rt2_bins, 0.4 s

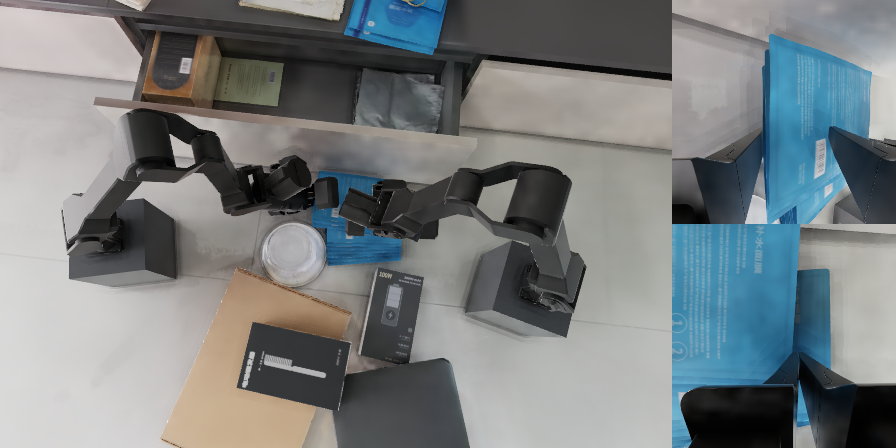R 123 -133 47, 25 -3 -97, 6 -100 5, 0. L 159 17 47, 25 -62 -75, 2 -77 64, 50. Camera -114 -33 970, 23 2 -97, 11 -99 1

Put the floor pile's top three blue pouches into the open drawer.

0 128 128 128 128 128 128 255 128 128 128 129 128 129 165
